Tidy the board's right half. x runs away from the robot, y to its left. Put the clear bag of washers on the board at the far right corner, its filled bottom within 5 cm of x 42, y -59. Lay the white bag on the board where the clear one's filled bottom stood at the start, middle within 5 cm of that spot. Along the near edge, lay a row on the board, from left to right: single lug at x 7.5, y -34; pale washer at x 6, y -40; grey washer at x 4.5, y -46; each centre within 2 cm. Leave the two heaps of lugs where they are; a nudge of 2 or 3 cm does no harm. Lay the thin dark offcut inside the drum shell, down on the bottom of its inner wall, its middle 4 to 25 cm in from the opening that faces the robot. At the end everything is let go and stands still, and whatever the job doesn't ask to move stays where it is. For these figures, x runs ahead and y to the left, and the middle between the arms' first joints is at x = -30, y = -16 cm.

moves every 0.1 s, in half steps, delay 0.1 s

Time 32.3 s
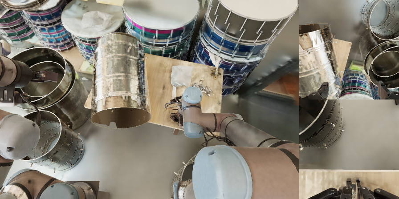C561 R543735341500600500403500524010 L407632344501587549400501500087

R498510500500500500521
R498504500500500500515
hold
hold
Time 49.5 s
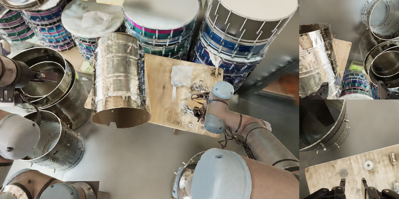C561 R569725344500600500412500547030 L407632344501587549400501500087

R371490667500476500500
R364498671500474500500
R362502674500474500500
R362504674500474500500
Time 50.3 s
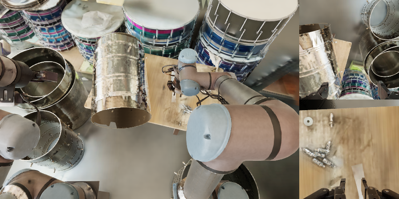C561 R538723384500600500404500528030 L407632344501587549400501500087

R405504617500484500500
R424504591500486500500
R450502560500490500500
R467500536500494500500
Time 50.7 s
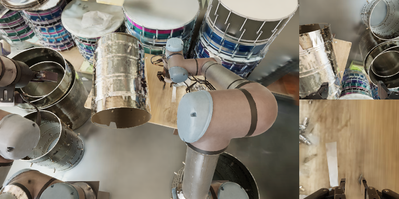C561 R527724400500600500402500521030 L407632344501587549400501500087

R482500518
R491500509
R494500503
R496500501
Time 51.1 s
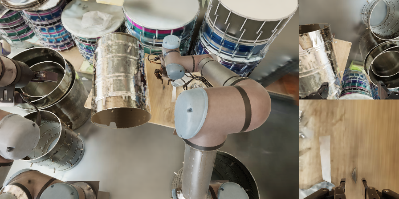C561 R524724403500600500402500519030 L407632344501587549400501500087

hold
hold
hold
hold
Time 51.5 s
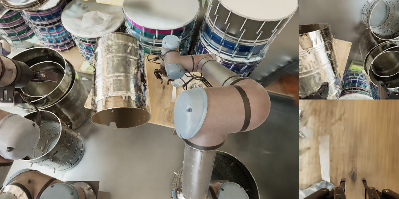C561 R523724403500600500402500519030 L407632344501587549400501500087

hold
R500516500
R498532498500496500500
R498556498
R496576498500494500500
R498574498
R498566498
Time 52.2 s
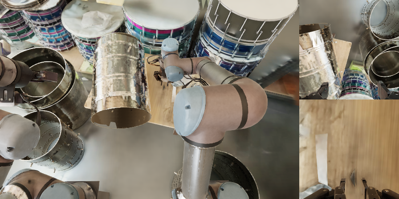C561 R523729403500600500402500518030 L407632344501587549400501500087

R500550498
R500536498
R500524498
R500514498
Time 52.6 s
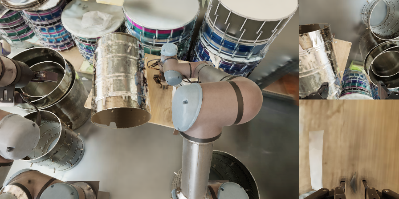C561 R523736403500600500401500517030 L407632344501587549400501500087

R500508500
R500504500
hold
hold
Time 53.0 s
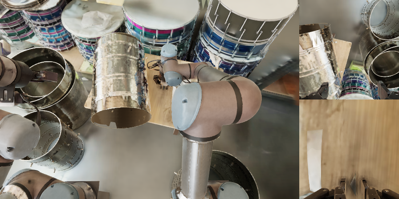C561 R523737403500600500401500517030 L407632344501587549400501500087

hold
hold
R500502500
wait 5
R500498498500500500470
R500498498500500500470
R500498498500500500470
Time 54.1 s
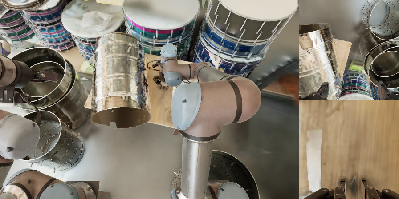C561 R523737403500600500401500516030 L407632344501587549400501500087

hold
R500494498500500500480
R500494498500500500491
R500494498500500500491
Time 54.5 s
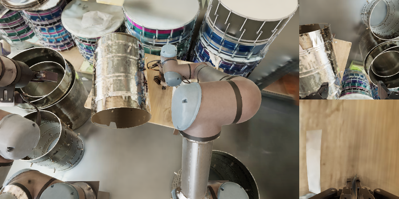C561 R523737403500600500401500516009 L407632344501587549400501500087

R500494500500500500491
R500494500
R500494500
R500496500
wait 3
